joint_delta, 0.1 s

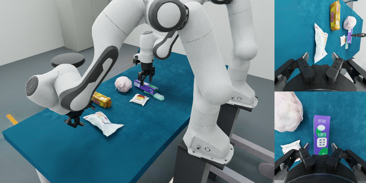R joints 20 21 8 -129 -5 149 -7, 477 6 61, -1 0 -100, -11 -99 0, 73. L joints 33 26 13 -109 -34 103 22, 436 533 129, 3 -62 -78, -7 -78 62, 76. Camera -198 980 712, 52 -68 -52, -79 -61 0

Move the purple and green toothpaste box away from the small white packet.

R507525490507490518517501
